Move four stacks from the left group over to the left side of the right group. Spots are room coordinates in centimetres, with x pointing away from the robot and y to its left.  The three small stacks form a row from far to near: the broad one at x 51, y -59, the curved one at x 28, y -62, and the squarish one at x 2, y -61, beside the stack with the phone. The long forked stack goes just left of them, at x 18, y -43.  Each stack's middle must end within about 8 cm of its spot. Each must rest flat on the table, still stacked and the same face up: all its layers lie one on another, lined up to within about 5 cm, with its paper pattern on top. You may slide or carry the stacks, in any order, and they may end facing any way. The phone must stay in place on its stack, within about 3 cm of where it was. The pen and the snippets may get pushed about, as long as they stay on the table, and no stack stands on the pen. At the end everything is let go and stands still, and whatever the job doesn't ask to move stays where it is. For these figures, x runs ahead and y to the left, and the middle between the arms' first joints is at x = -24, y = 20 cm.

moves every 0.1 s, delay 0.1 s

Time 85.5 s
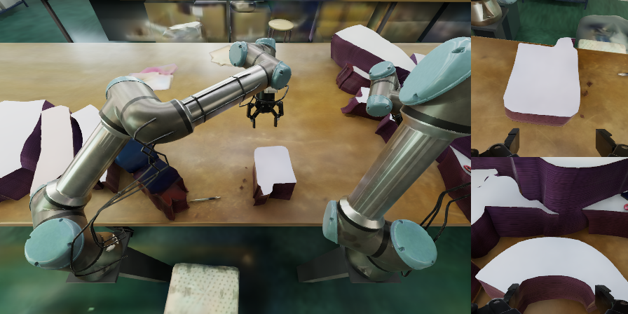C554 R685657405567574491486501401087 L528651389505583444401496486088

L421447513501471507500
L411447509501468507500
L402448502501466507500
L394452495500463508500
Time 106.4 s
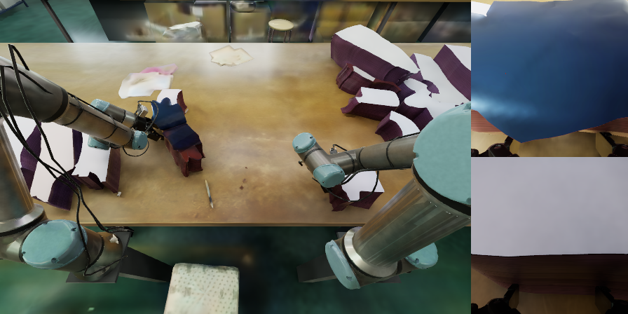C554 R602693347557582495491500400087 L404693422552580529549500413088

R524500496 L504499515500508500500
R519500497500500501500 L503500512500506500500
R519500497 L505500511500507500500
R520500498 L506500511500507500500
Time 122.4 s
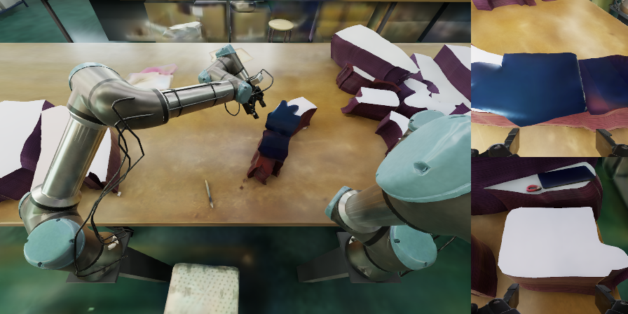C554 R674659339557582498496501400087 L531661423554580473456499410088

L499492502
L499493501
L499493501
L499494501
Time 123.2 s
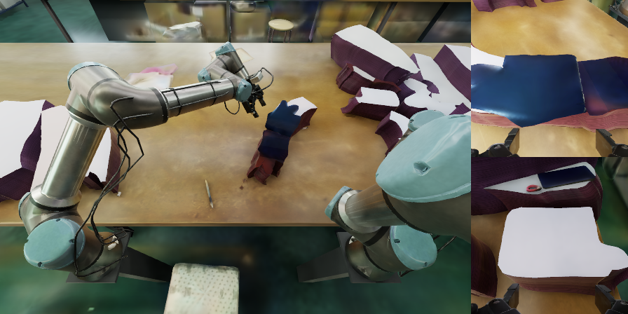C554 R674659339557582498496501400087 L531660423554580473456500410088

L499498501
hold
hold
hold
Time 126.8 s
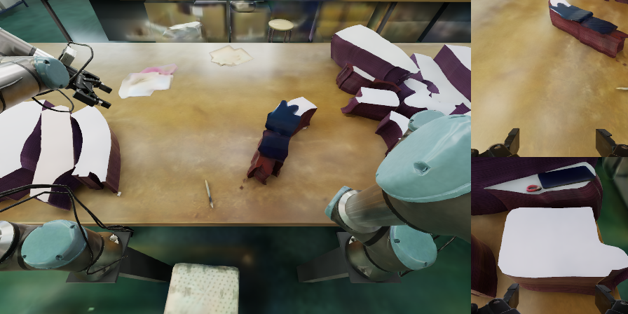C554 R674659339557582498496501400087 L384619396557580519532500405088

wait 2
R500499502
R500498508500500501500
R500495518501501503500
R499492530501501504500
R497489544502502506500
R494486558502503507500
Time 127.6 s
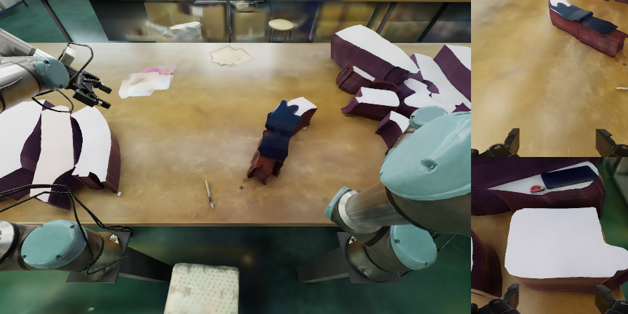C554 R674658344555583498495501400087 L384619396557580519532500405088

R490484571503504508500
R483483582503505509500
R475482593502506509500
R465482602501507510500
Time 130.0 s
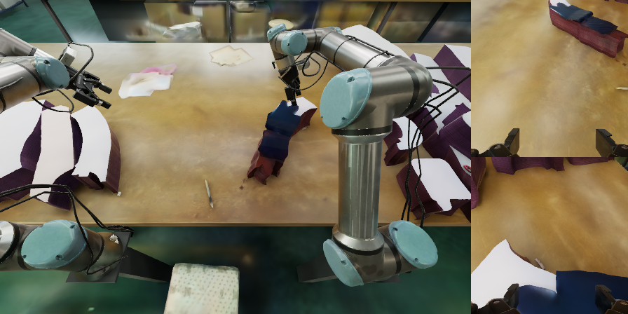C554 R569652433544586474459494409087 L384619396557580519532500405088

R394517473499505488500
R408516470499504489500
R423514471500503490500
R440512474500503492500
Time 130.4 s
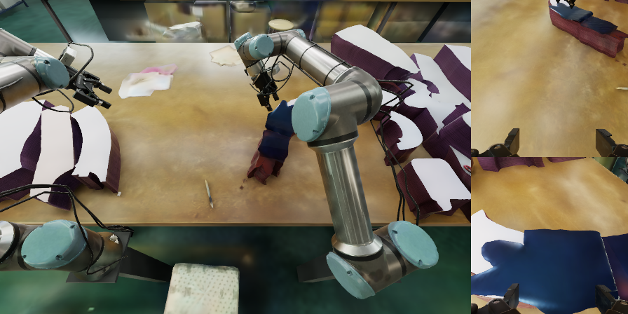C554 R543656428551581471454497411087 L384619396557580519532500405088

R457509480500502494500
R473506486500501496500
R484504492
R491503495
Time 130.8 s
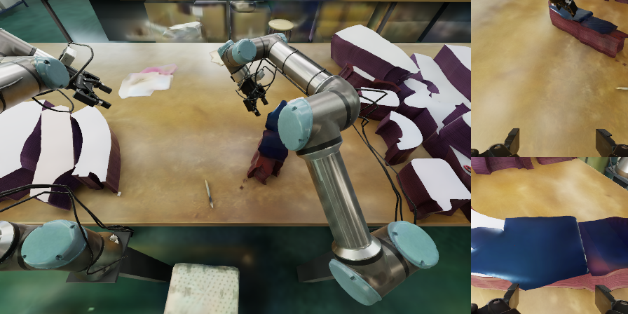C554 R532658423555578470452500412087 L384619396557580519532500405088

R495502497
R497502498
R499501499
hold
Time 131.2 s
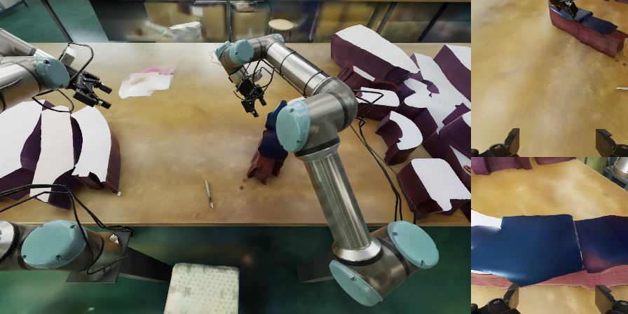C554 R530658422555578470452500412087 L384619396557580519532500405088

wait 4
R500506500
R500512500
R500518501
R501522500
R501524500
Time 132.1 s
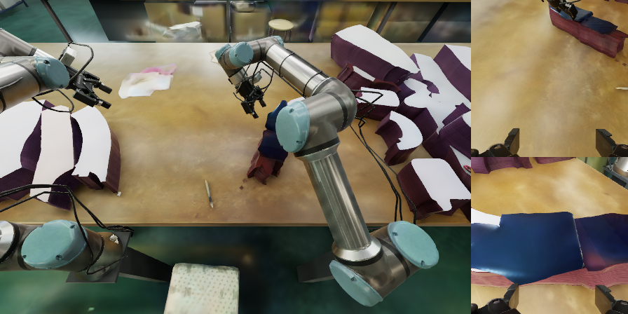C554 R530661422555578470452500412087 L384619396557580519532500405088

R501525500
R501525500
R501523501
R501523501
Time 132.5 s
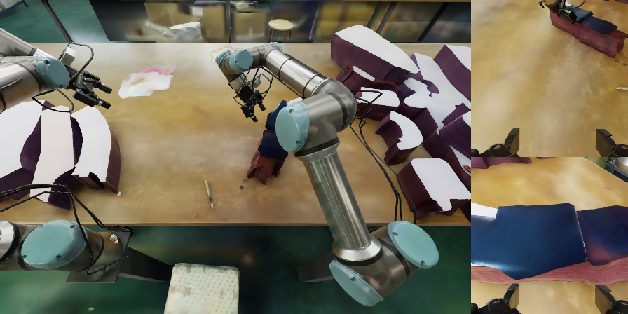C554 R530666422555578470452500412087 L384619396557580519532500405088

R501523501
R501524500
R501525500
R502525500
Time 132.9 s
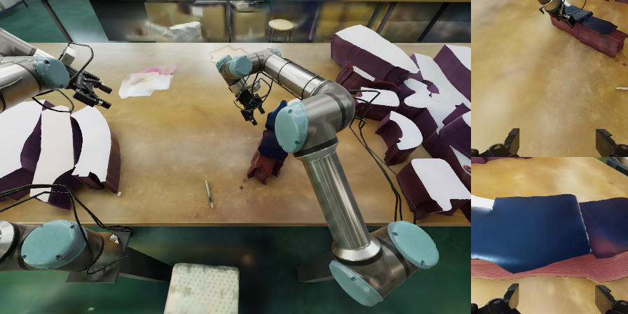C554 R530672422555578470452500412087 L384619396557580519532500405088

R502526500
R502526501
R502523501
R501523501
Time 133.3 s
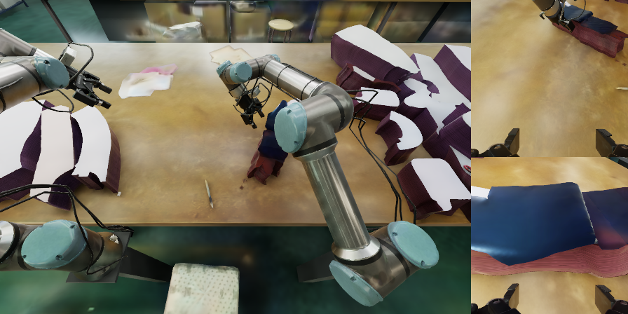C554 R530678422555578470452500412087 L384619396557580519532500405088

R501523501
R501524500
R502525500
R502526500
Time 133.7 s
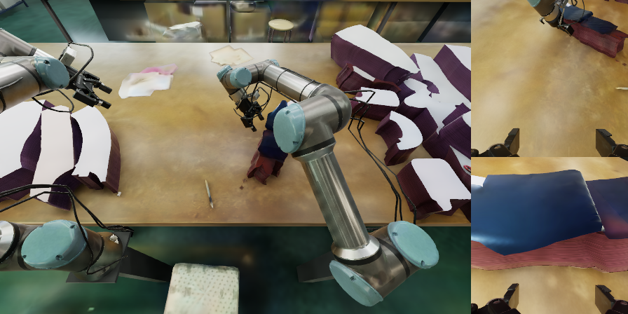C554 R530683422555578470452500412087 L384619396557580519532500405088

R502526501
R502526501
R501523501
R507517498
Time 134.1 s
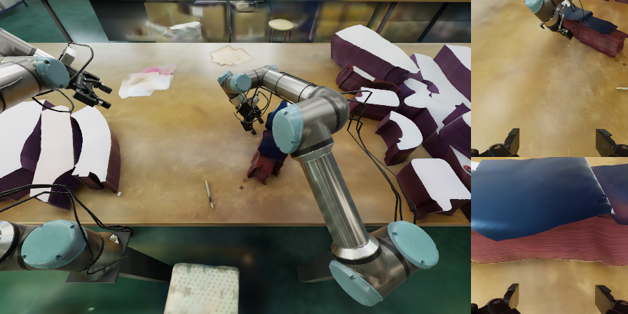C554 R531689423555578470452500412087 L384619396557580519532500405088

R512511495
R517506492
R520501490
R521499490
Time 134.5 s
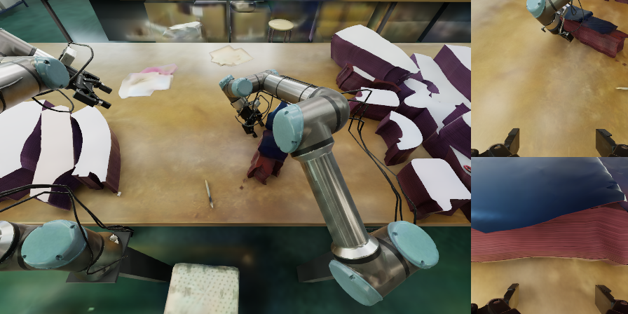C554 R533693421556577470452500412087 L384619396557580519532500405088

R522498489
R522498489
R521498490
R520498489501498501500
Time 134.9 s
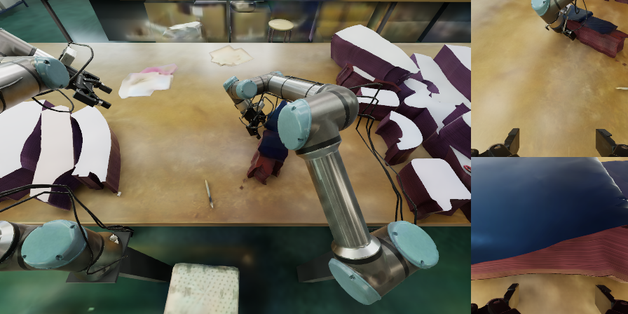C554 R538693419556577470452500412087 L384619396557580519532500405088

R519498488
R519498487501496500500
R520498485500496500500
R521498484500496500500
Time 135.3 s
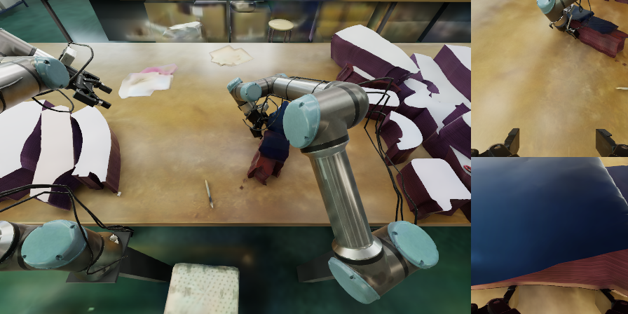C554 R542693416556578471454500411088 L384619396557580519532500405088

R521498484500496500500
R521498484500496500500
R519498485500496500500
R519498486500496500500
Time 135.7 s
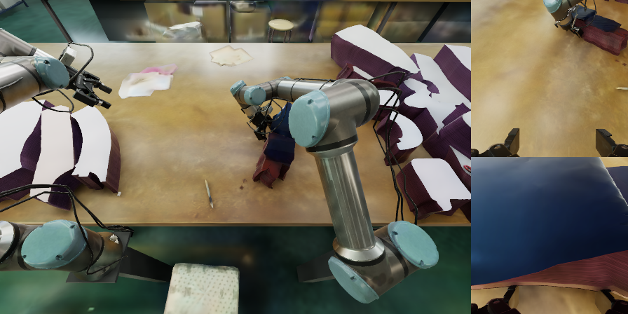C554 R547693412557578474458500409088 L384619396557580519532500405088

R519498486500496500500
R520498486500496500500
R521498485500496500500
R521498485500496500500
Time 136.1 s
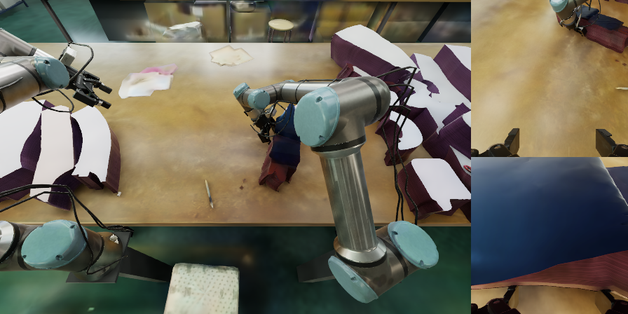C554 R551693408558578475461500408088 L384619396557580519532500405088

R521498485500496500500
R521498485500496500500
R520498486500496500500
R520498487500496500500
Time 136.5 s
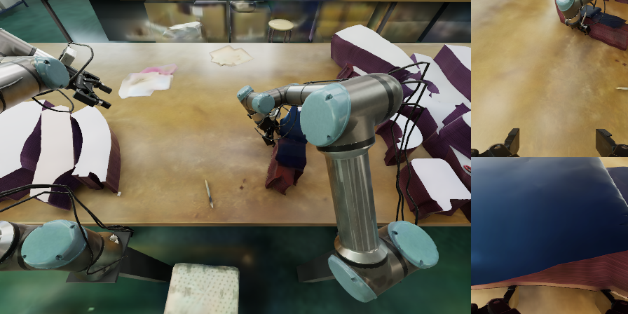C554 R555693405558578477463500407088 L384619396557580519532500405088

R520498487500496500500
R521498487500496500500
R522499487500496500500
R522499486500496500500
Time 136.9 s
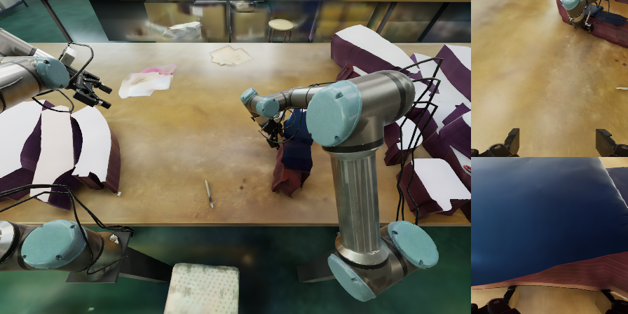C554 R560693402559578479467500406088 L384619396557580519532500405088

R523499486500495500500
R523499486500495500500
R521499487500496500500
R521499488500496500500
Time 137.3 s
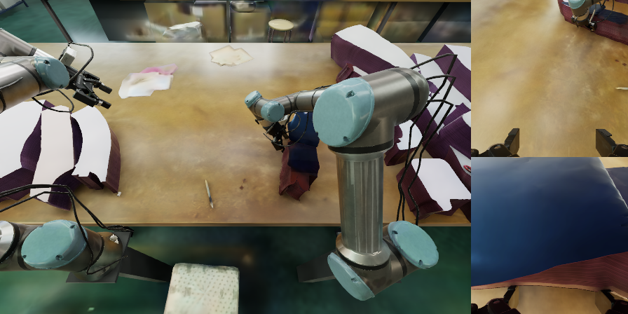C554 R565693398560578482471500404088 L384619396557580519532500405088

R521498488500496500500
R522498488500496500500
R523498488500496500500
R523499488500496500500
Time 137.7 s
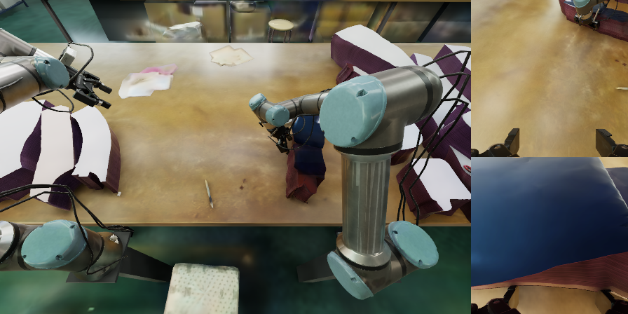C554 R569693396560578483474500404088 L384619396557580519532500405088

R523499488500496500500
R523499488500496500500
R521499489500496500500
R520499490500496500500
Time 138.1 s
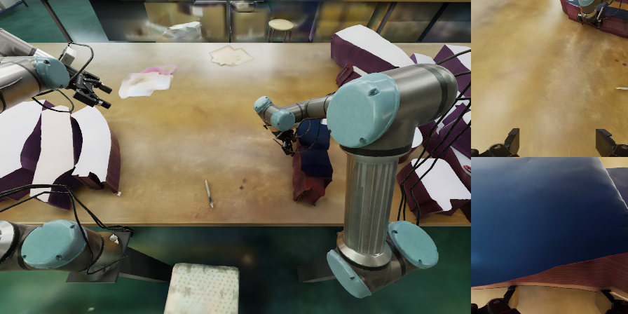C554 R575693392561578486478500403088 L384619396557580519532500405088

R519499491500497500500
R518499491500497499500
R517498492
R515498493500498499500
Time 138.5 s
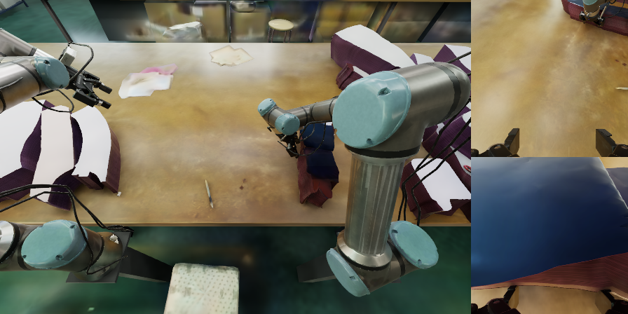C554 R579693390561578487480500402088 L384619396557580519532500405088

R514498494501498500500
R513499495
R512499495501498500500
R511499495
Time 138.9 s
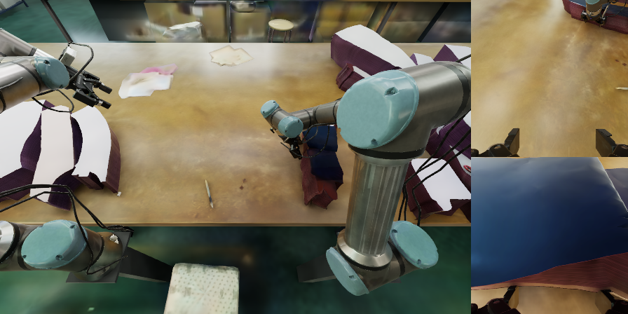C554 R582693389562578489482500402088 L384619396557580519532500405088

R510499496
R509499496500498500500
R508499496
R508499497
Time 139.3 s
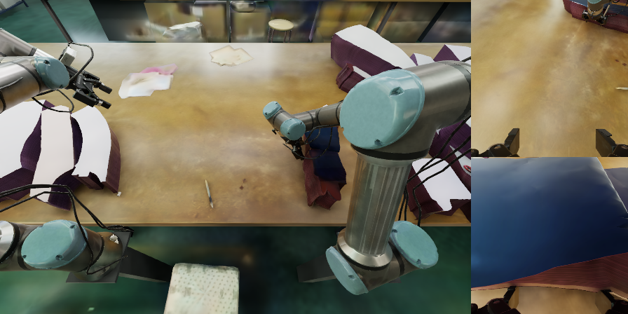C554 R584693388562578490483500401088 L384619396557580519532500405088

R507499497
R507499497
R506499497
R506499497
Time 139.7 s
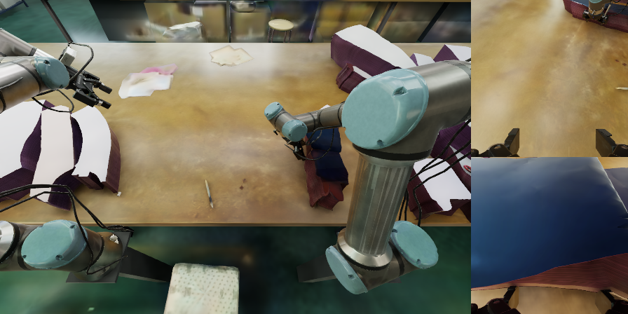C554 R585693387562578490484500401088 L384619396557580519532500405088

R506499498
R505499498500499500500
R505499498
R505499498
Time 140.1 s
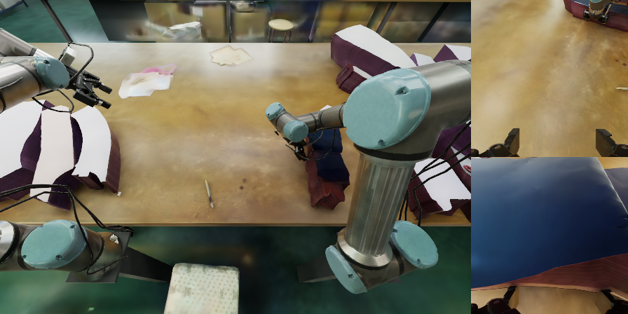C554 R586693387562578491484500401088 L384619396557580519532500405088

R506499498
R506499498
R506499498
R505499498
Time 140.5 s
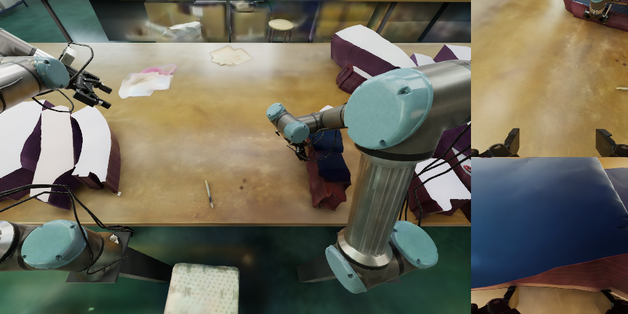C554 R587693387562578491485500401088 L384619396557580519532500405088

R504499498
R503499498
R502499499
R502499499
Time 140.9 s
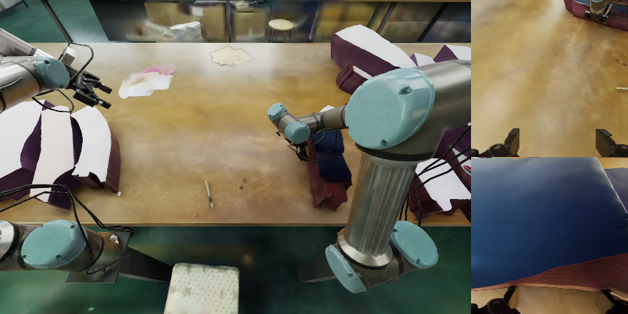C554 R588693386562578491485500401088 L384619396557580519532500405088

R502499499
R502499499
R502499499
hold
R507499498500498500500
R513499497
R519499495499497499500
R522499494499496499500
R524499493499496499500
R525499493500496499500
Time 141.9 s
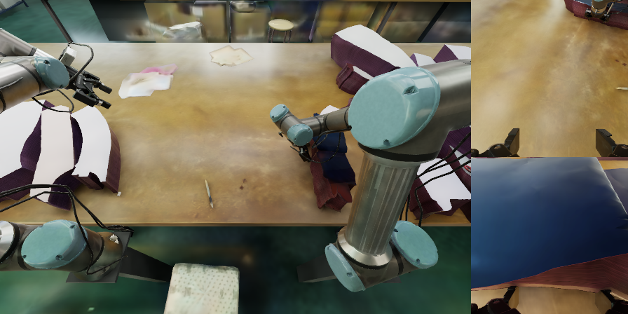C554 R591693385562578492488500401088 L384619396557580519532500405088

R526498493500496500500
R522498494500497500500
R522498495500497500500
R522499496
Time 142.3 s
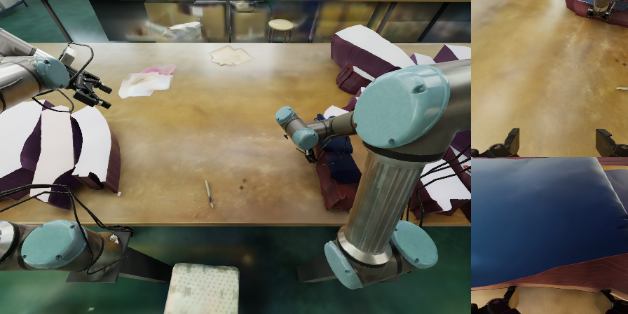C554 R597693384563578494491500400088 L384619396557580519532500405088

R524499497500497500500
R525499497500497500500
R526499497500497500500
R526499497500497500500
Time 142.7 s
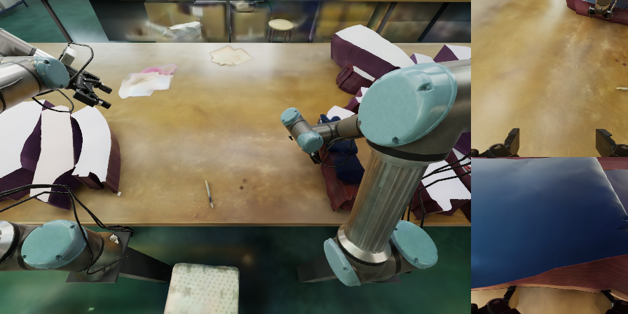C554 R602693383563578496493500400088 L384619396557580519532500405088

R526499497500497499500
R522499497
R522499498500498499500
R522499498500498500500
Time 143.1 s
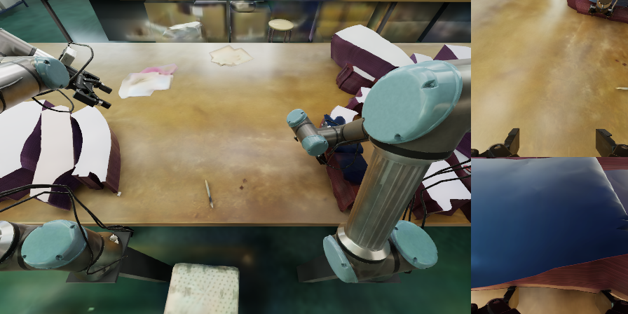C554 R608693382563578497496500400088 L384619396557580519532500405088

R524499499500498500500
R525499499500497500500
R526499500
R526499500
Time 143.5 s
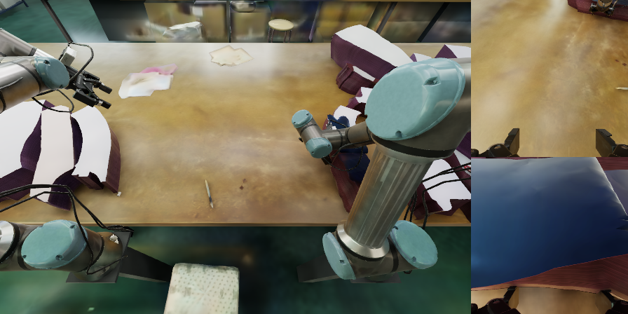C554 R613693382563578498498499400088 L384619396557580519532500405088

R527499500500498500500
R522499500
R522499500500498500500
R523499500
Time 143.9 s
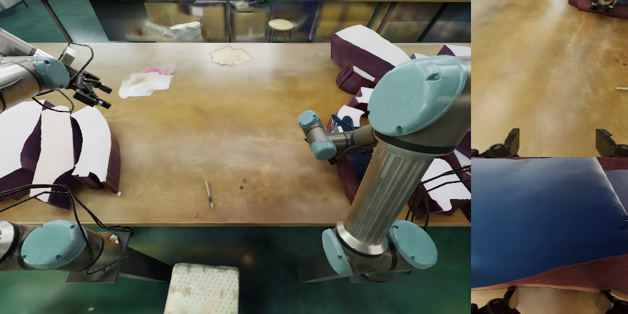C554 R618693382563578499500499400088 L384619396557580519532500405088

R524499500
R525499500500498500500
R526499500
R526499500
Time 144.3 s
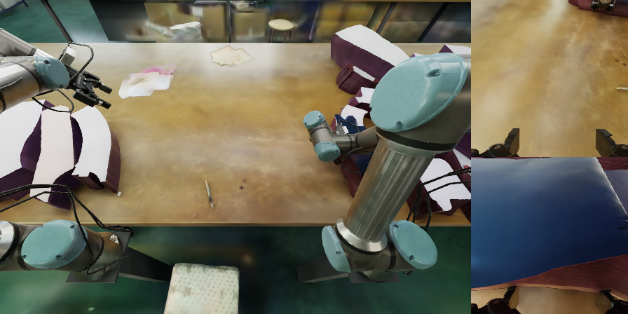C554 R624693382563578500501499400088 L384619396557580519532500405088

R526499500501498500500
R522499500
R503479500
R485459499
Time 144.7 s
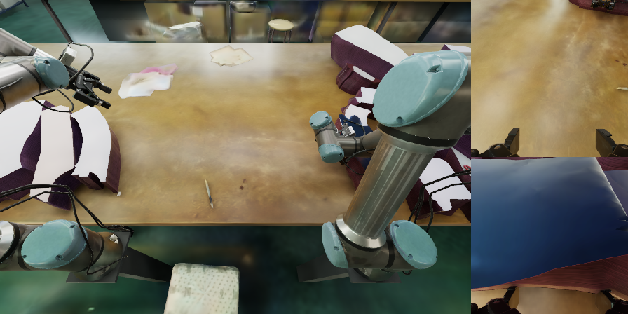C554 R629692382563578501503500400087 L384619396557580519532500405088

R475437499
R469420499
R469412498
R477429498
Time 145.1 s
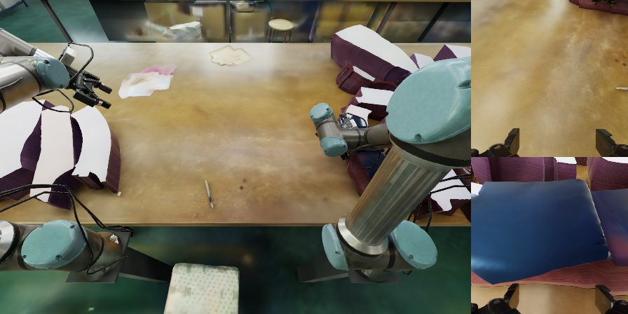C554 R625680382563578502503500400087 L384619396557580519532500405088

R477427498
R484424498
R489417499
R494410499
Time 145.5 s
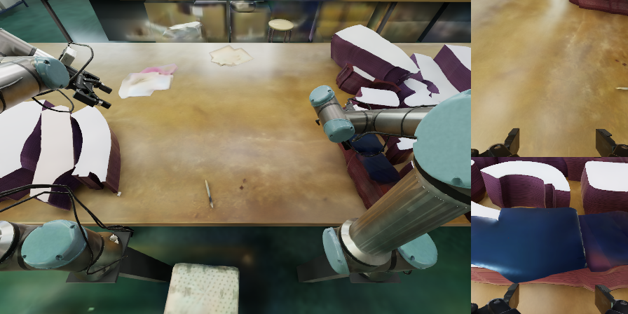C554 R619660382563578502503500400087 L384619396557580519532500405088

R497429499
R499427499
R499448499
R500463499
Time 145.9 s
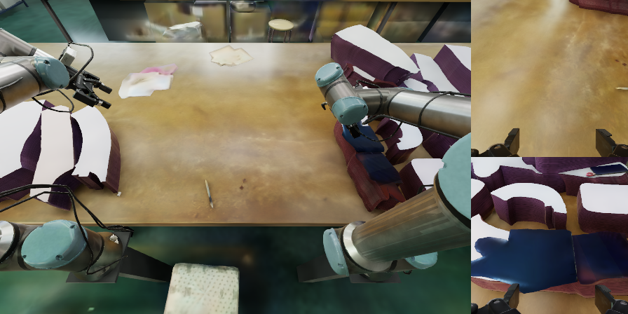C554 R618642382563578502503500400087 L384619396557580519532500405088

R500478499
R500488499
R500494499
R500496500
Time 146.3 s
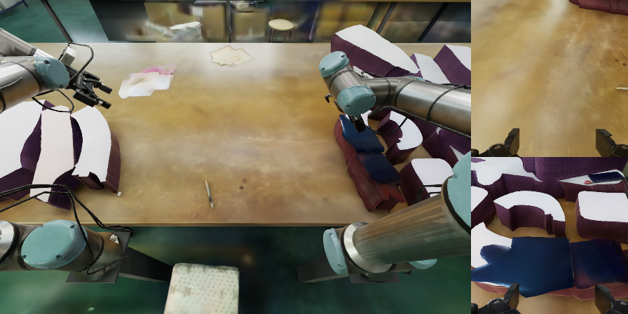C554 R618637382563578502503500400087 L384619396557580519532500405088

R500498500
hold
hold
hold
